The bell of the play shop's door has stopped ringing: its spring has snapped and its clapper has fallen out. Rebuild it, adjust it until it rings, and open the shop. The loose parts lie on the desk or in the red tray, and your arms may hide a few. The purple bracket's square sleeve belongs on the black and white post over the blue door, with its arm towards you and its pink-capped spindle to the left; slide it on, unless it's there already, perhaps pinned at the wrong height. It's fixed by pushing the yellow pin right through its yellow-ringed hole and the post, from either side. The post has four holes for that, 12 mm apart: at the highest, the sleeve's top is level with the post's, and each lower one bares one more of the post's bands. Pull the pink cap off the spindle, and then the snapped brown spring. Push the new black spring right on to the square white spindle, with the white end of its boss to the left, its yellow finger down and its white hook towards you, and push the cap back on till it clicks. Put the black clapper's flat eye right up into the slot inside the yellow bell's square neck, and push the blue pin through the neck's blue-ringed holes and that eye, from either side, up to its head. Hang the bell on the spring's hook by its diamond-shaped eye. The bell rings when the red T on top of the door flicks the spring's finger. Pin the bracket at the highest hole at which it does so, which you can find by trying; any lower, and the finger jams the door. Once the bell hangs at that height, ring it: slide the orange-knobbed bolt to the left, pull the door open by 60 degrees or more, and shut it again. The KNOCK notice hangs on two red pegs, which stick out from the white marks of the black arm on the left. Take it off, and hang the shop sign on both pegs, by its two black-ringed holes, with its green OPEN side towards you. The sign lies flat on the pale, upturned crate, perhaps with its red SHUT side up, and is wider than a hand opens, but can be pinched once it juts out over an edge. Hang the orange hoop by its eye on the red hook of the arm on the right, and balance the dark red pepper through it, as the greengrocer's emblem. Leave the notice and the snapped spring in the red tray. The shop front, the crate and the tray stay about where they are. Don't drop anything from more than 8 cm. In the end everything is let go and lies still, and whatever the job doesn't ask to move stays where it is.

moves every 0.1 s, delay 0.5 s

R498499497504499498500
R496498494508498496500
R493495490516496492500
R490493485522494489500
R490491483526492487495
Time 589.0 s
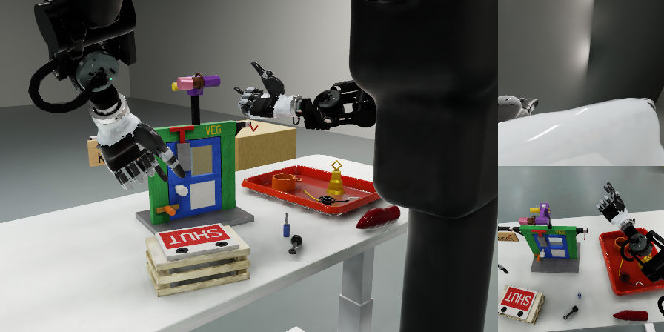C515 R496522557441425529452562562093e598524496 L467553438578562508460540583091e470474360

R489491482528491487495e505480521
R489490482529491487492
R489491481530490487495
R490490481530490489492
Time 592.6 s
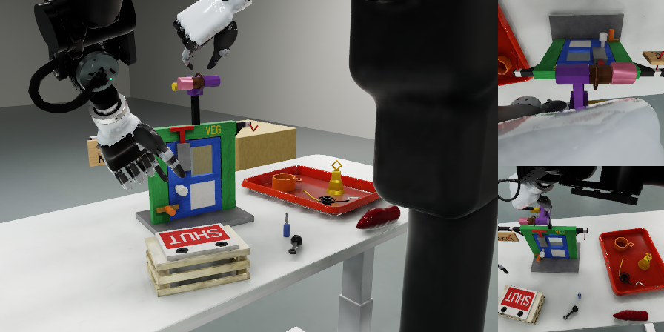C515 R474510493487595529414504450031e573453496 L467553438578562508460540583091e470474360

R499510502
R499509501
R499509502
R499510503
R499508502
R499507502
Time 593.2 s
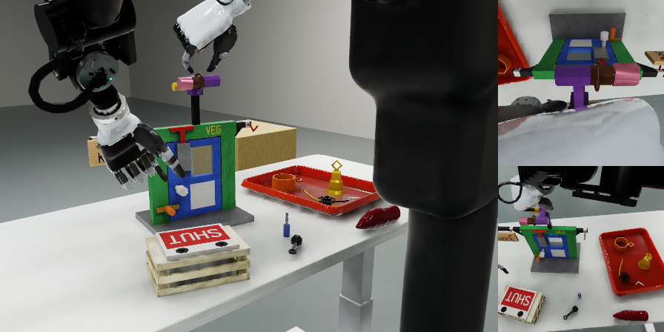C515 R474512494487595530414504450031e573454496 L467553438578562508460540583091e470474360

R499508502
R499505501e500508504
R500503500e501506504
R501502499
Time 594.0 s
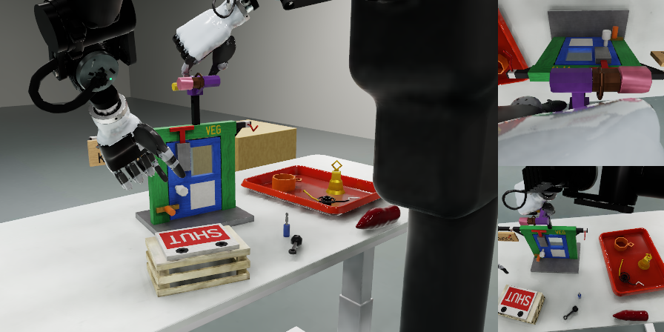C515 R473517495487594530414504450031e572458497 L467553438578562508460540583091e470474360

R501504501499498505500
R500503502499498505500
R500502501499499503471
R501501501499500501471
R500500499500500501493
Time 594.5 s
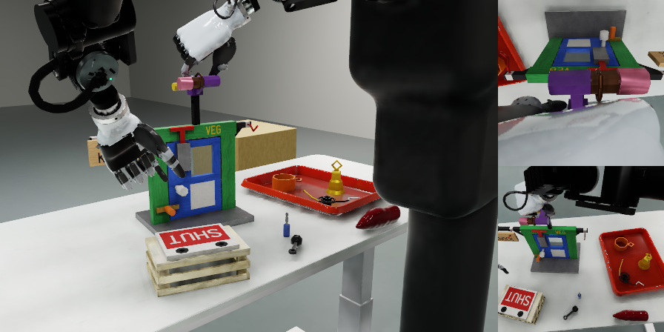C515 R473518495485594529414502449031e572459498 L467553438578562508460540583091e470474360

R500500499500500501493
R500500499500500500493
hold
hold
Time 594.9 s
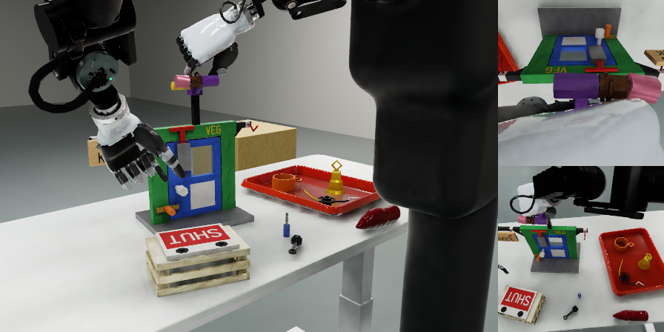C515 R473519496479594528415497448011e575460501 L467553438578562508460540583091e470474360

hold
hold
L499494506501498499500
L497488512501497497500
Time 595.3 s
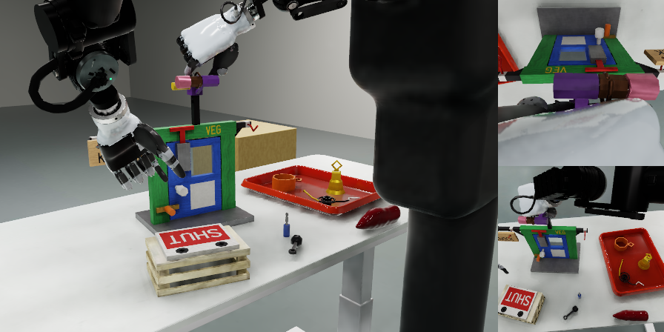C515 R473519496479594528415496448011e575460501 L467553438578562508460540583091e470474360

L494474524503495494495
L492463535504492493495
L490457543505492493485
L489456546505493494487
L487457549505494497481
L486459551504496500487
L485464555503498504480
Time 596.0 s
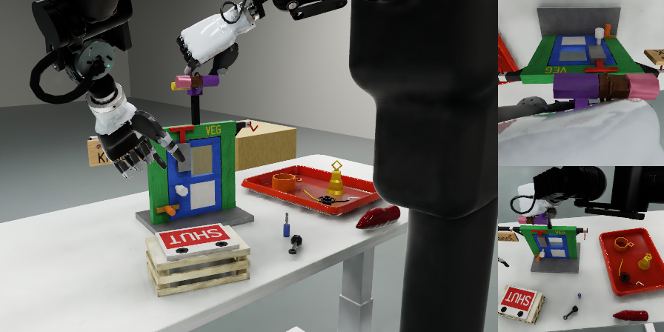C515 R473519496479594528415496448011e575460501 L465546444581556515457541581089e469474362

L485467559502500508485
L492473557501502511483
L497479553500503512490
L504486543499505510495
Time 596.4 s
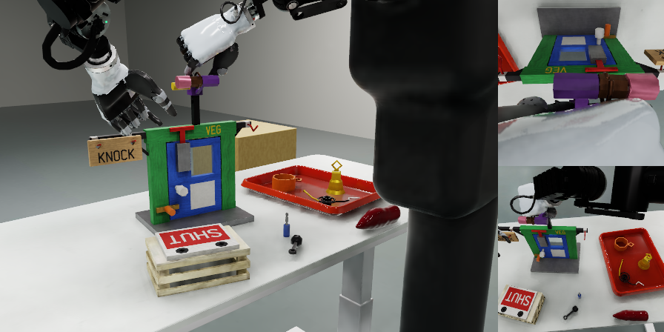C515 R473519496479594528415496448011e575460501 L459529462583549527451539578064e467474371

L509490536499505509500
L511492528499505507500
L509494521499504505500
L506497512500502503500e504492512
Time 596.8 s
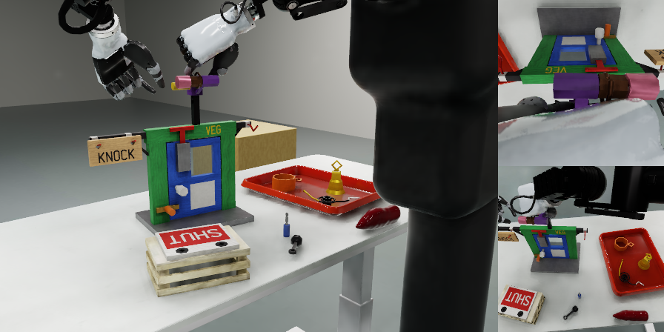C515 R473519496479594528415496448011e575460501 L453518482576559528446532578037e466473388

L503499505e502493504
L501496502
L500497500
hold
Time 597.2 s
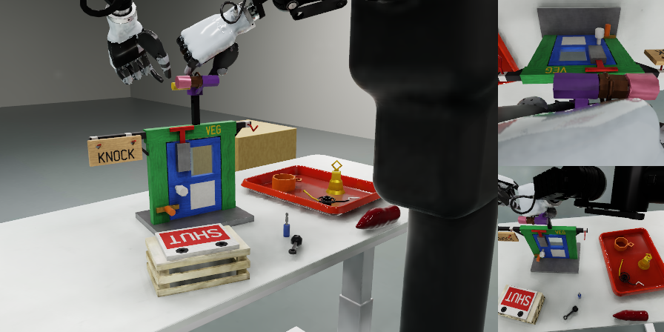C515 R473519496479594528415496448011e575460501 L455514495570568523447528580035e468471401

hold
hold
hold
L502503501
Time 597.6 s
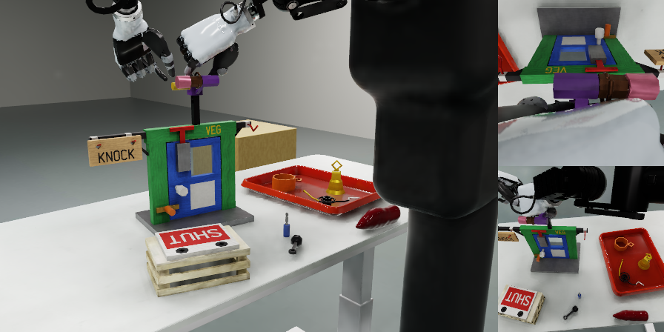C515 R473519496479594528415496448011e575460501 L456514497569569522448527581035e469469404

L505505502
L507507501
L506507501
L503504500
L503504500
L504504501
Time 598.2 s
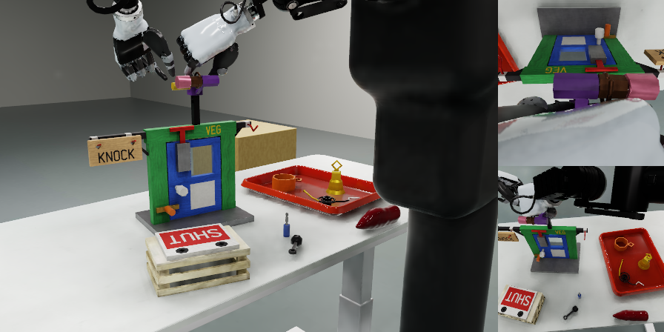C515 R473519496479594528415496448011e575460501 L456514498569569523447526581035e469469403

L504505501
L504505501
L504504500
L504504500
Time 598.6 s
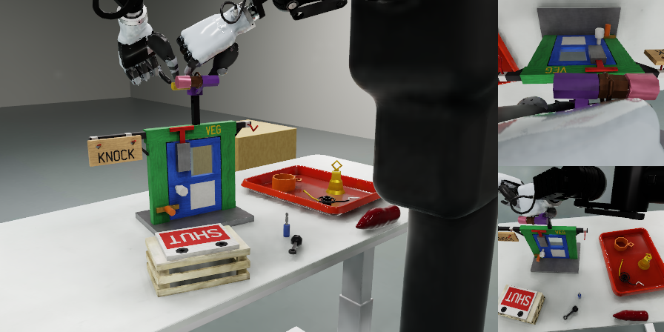C515 R473519496479594528415496448011e575460501 L458516498569569522447526581035e469470403

L504504501e501496501
L502503501e501496501
L502498502
L503500502
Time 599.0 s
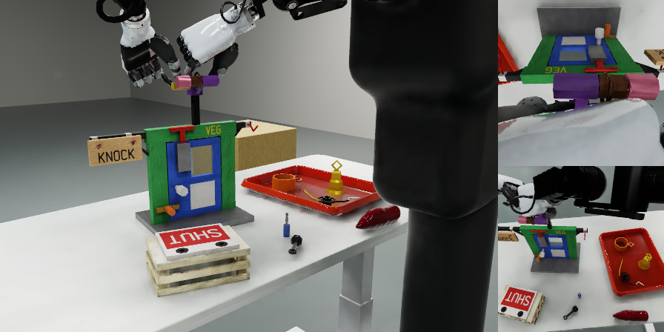C515 R473519496479594528415496448011e575460501 L459517498569569522447526581035e469470403

L504502501
L504503501
L503503501
L503503501
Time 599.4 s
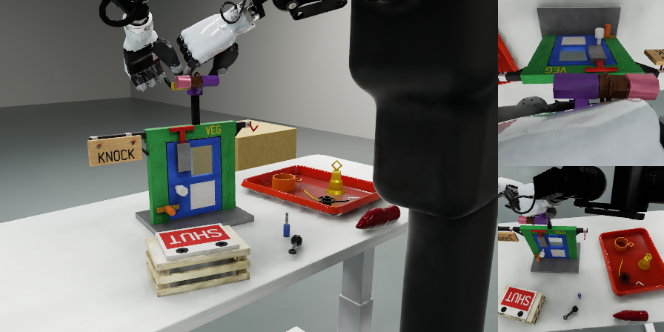C515 R473519496479594528415496448011e575460501 L461519498569569522447527581035e469469403

L504503501
L504503501
L502502500500501499467
L502501500499501499467
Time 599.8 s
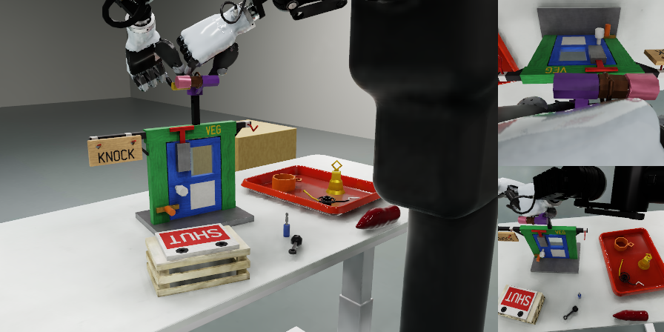C515 R473519496479594528415496448011e575460501 L461519499569569522447526581035e469469403

L501501500499500499488
L501501500500500500488
L501501500500500500488
hold
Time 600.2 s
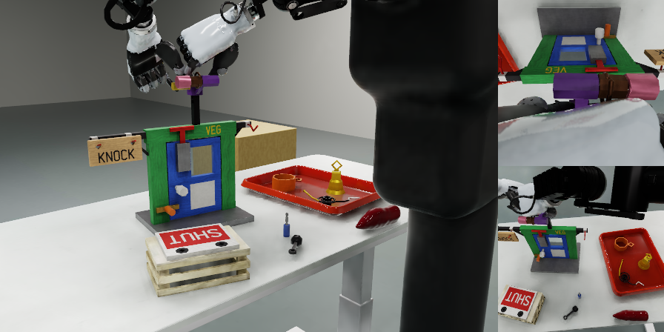C515 R473519496479594528415496448011e575460501 L462520499569569522447526581025e469470403

hold
hold
hold
R500500501 L500500500
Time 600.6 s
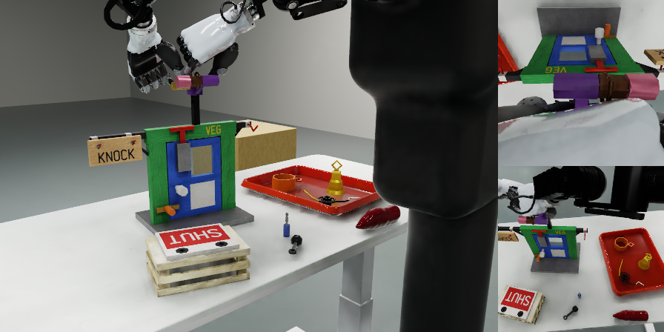C515 R473519496479594528415496448011e575460501 L462520499569569522448527581015e469470403

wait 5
L497499498
L494499496
L493501497
L491503498499498501490
L491503498499498502490
L490503497
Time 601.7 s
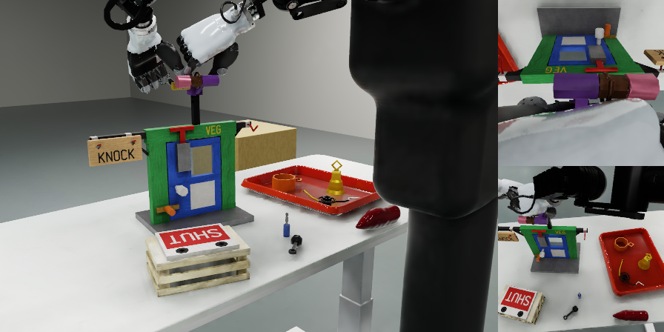C515 R473519496479594528415496448011e575460501 L462520499569569522448527581015e469470403

L490502496500499501490
L489502495
L489502494500500500490
L491502495
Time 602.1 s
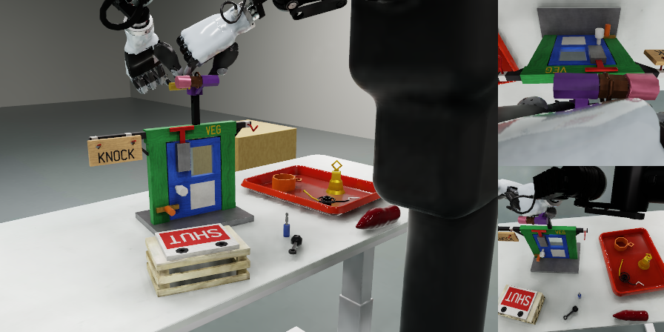C515 R473519496479594528415496448011e575460501 L461520498570568522448528581015e469470403

L493502496
L494502497
L493503497
L493503497
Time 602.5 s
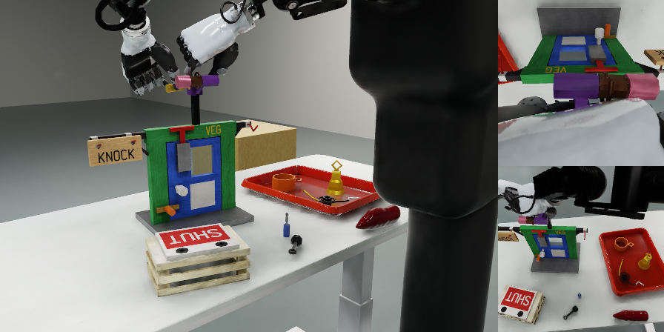C515 R473519496479594528415496448011e575460501 L459521497570569521448528581015e469470403

L493503497499500501490
L496502499
L497502500
L497502500
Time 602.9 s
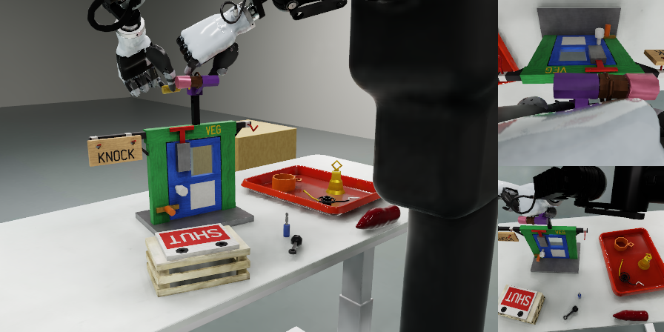C515 R473519496479594528415496448011e575460501 L457521497570568521449528581015e469471403

L496503500
L496503500
L496503499
L497503500e502496504
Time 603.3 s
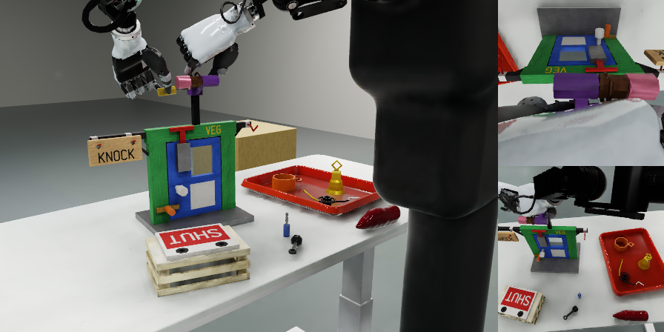C515 R473519496479594528415496448011e575460501 L456523496569569521448528581015e469471404

L498502500e501495503
L499495503
L499496502
L499497501
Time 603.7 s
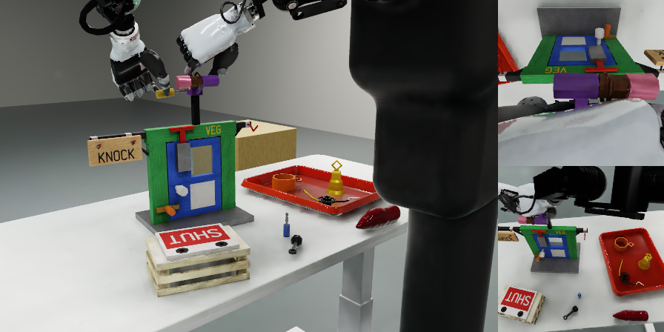C515 R473519496479594528415496448011e575460501 L454524496569569521448528581015e469472404

L499498501
L498498501
L499498500
hold
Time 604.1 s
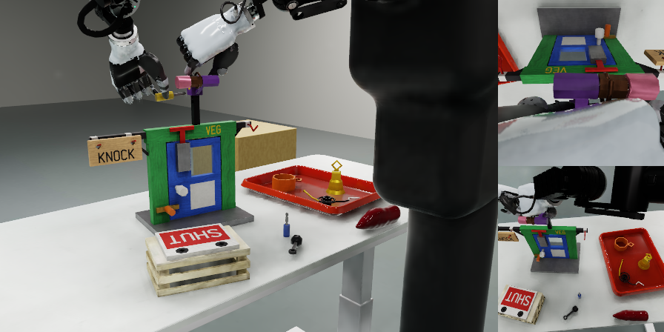C515 R473519496479594528415496448011e575460501 L454525496570569520448529581015e469471405

hold
R500502500
R500505500
R500507500
R500500500
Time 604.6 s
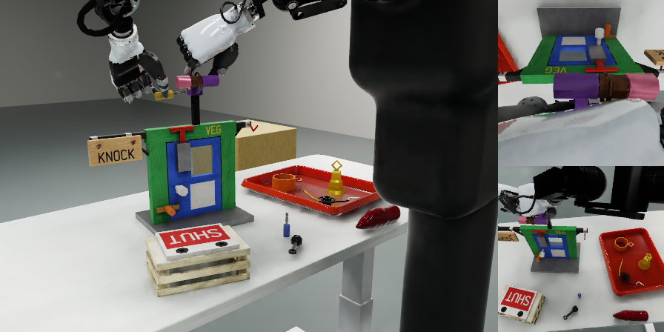C515 R473519496479594528415496448011e575460501 L454525496569569520448528581015e469471405

R500500500
hold
hold
hold
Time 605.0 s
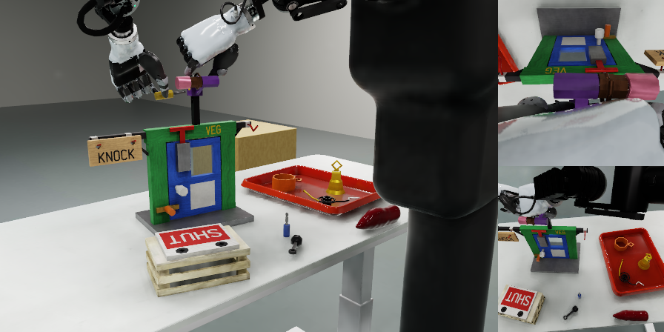C515 R473519496479594528415496448011e575460501 L454525496569569521448528581015e469471405

R500501500501500501493
R500503500503500503493
R503504500502500500493
R507502500500501495493
R508502500498501493493
R502505500498498494493
R495507500497497497493
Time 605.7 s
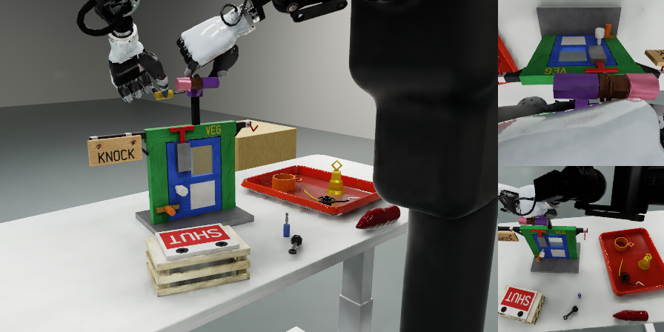C515 R473520496477593530415496448011e575460501 L454525496569569521448528581015e469471405

R494506500497498499493
R500503500497501502493
R506502499497502503493
R508503498497502503493
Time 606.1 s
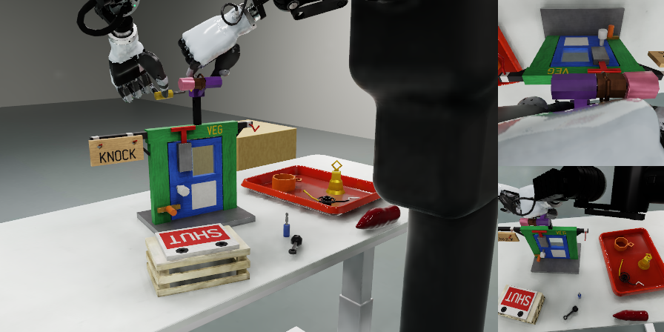C515 R474520496482594529415499448011e575460501 L454525496569569521448528581015e469471405

R504507500498499501493
R500511502500498500493e500511504
R500511502502500499493e499510502
R501507500503501500493
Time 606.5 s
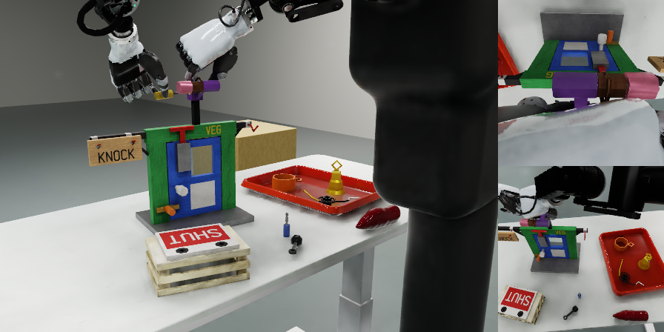C515 R473521496481595525415497447011e574462501 L454525496569569521448528581015e469471405

R502504499504500501493
R502505499504500500493
R503507499503501497493
R502507498499501495493
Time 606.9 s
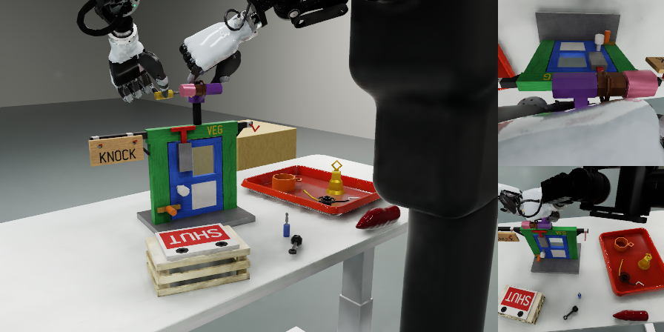C515 R474523496479595524416495446011e576463503 L454525496569569521448528581015e469471405

R501507498496501495493
R501506499497500497493
R500507499
R500508499
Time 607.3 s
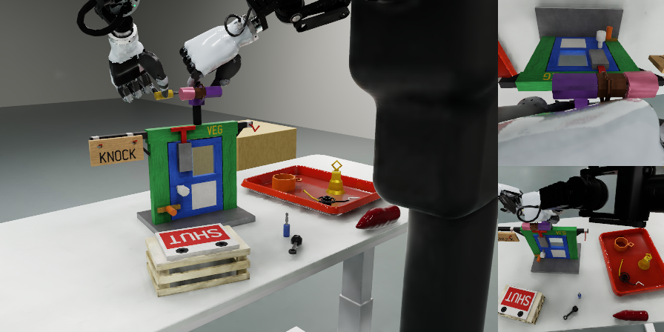C515 R474524496478593529415496447011e575464503 L454525496569569521448528581015e469471405

R500507498
R500500500
R500500500
hold
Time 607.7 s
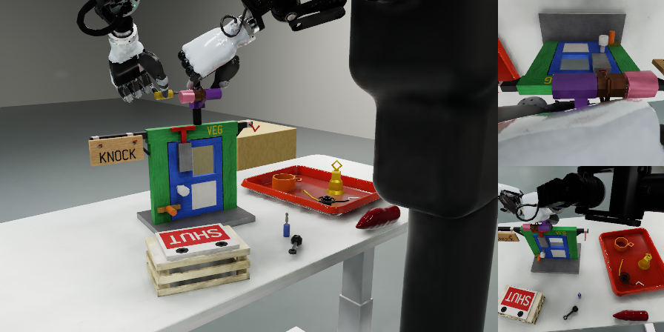C515 R474526496482595526415498448011e574465502 L454525496569569521448528581015e469471405

hold
hold
hold
hold
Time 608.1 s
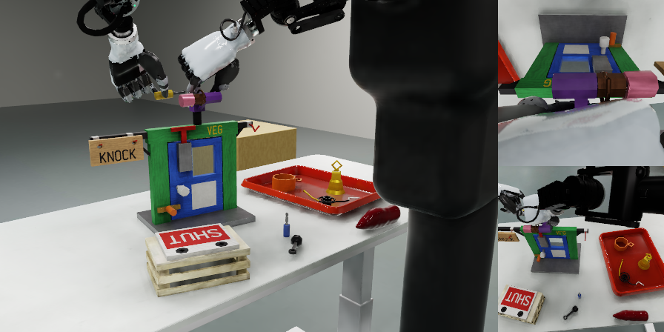C515 R474527496483595526415499448011e574466502 L454525496569569521448528581015e469471405

hold
R500497500
R500494500
R499494500
R500500500
R500500500
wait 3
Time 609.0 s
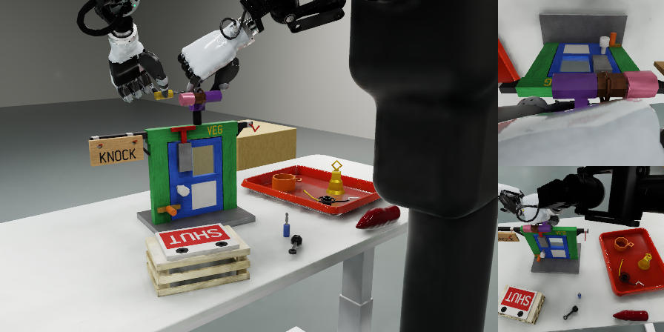C515 R474527496483595526415499448011e574465502 L454525496569569521448528581015e469471405

hold
R500498500
R500498500
hold
R500500500
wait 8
R500499500499500501493
R500499500498500501493
hold
R500499500
R500497500
R500495500
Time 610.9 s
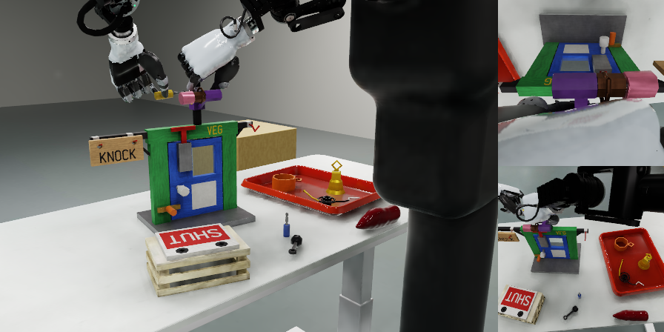C515 R474526496483595526415499448011e574465502 L454525496569569521448528581015e469471405

R499493501
R499492501
R498492501
R499493501
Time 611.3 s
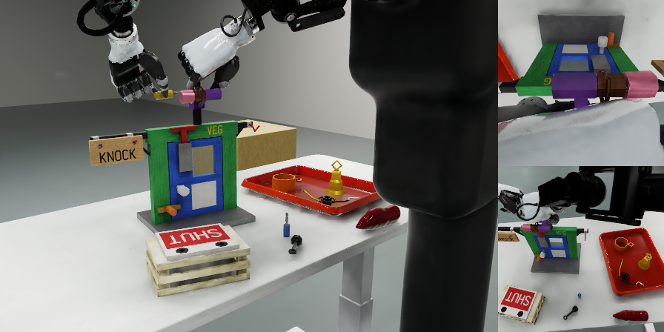C515 R474526496482595525415498448011e574465502 L454525496569569521448528581015e469471405

R500492500
R501490500499501501493
R501493500e504501504
R501497499
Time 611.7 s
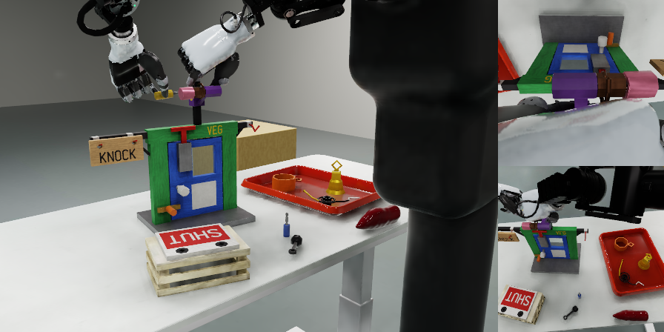C515 R474524496483595524415498447011e574464502 L454525496569569521448528581015e469471405

hold
hold
hold
L501499498498501502490
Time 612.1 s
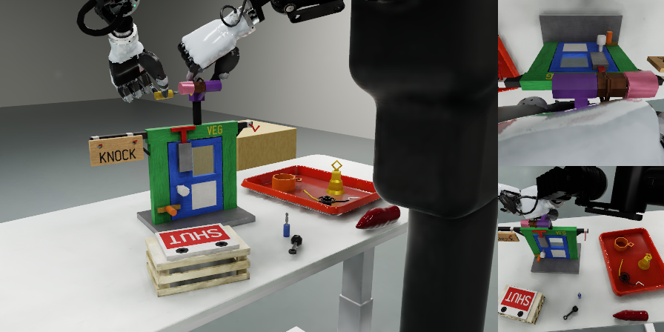C515 R474521496482595524415497448011e575463502 L454525496569569521448528581014e469471405

L502497495497502504490
L504496494497503505490
L504496494497502505490
L502497497498501503490
L501498499
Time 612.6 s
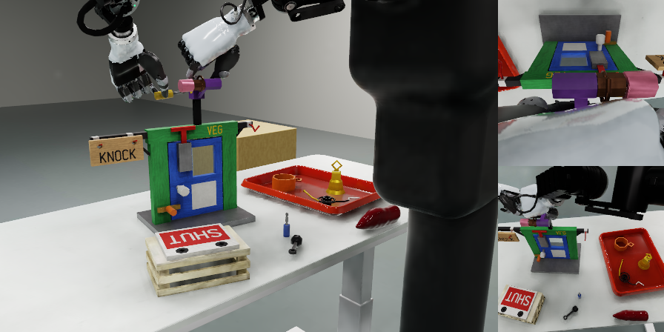C515 R474521496482595524414497448011e575463503 L454525496569569520448528581014e469470405

hold
hold
hold
hold
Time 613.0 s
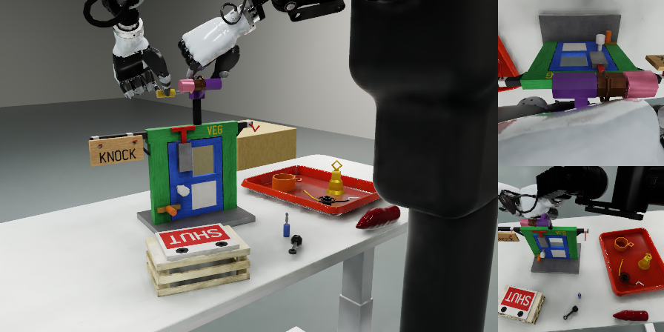C515 R474521496482595524414497448011e575464503 L456523494565574515449528581014e469468403

R500502500
R499503501
R499503501
hold
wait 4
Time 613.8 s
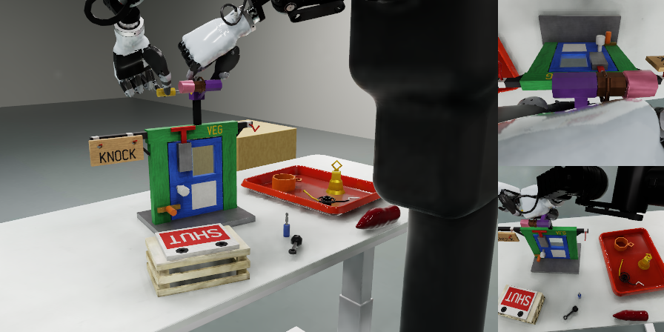C515 R474521496482596523414497448011e575464503 L456523494565575515449528581014e469467403

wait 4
L501500501
L502500501
L504500502
L504499503
L503499503
L504499503
L504499504
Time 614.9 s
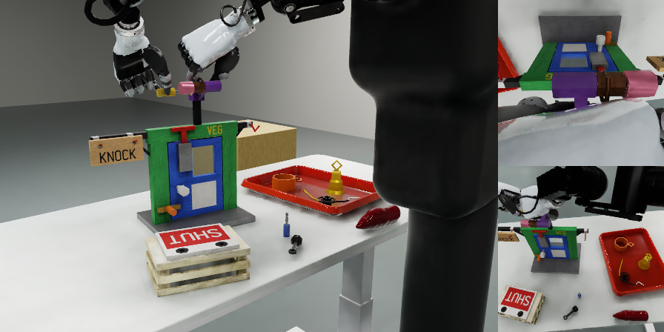C515 R474522496482596524414497448011e575464503 L456523494565575515449529581014e469467403

L504499504
L504499504
L504499504
L505498504
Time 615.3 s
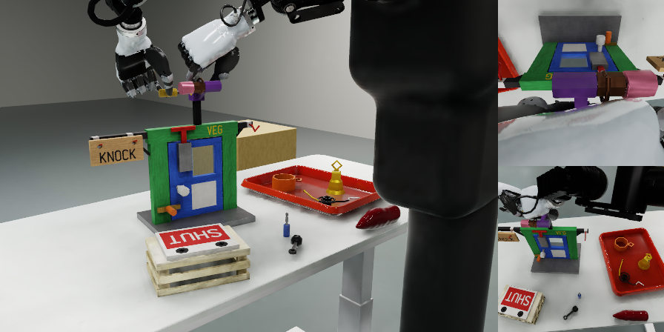C515 R474522496482596524414497448011e575464503 L457523494565575515449529581014e469467403

L506498504
L507498505
L500500500500500500490
hold
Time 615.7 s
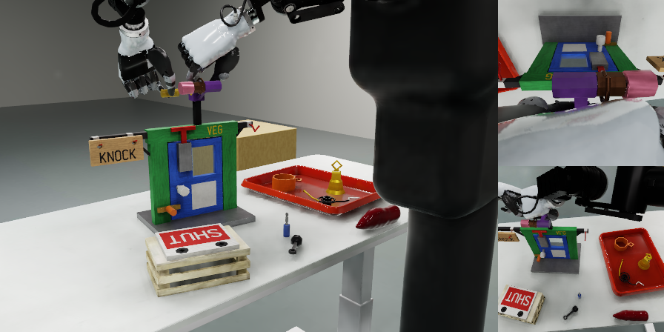C515 R474522496482596524414497448011e575464503 L458524495565575515448529581014e469467404

hold
hold
L500499500
L499499498
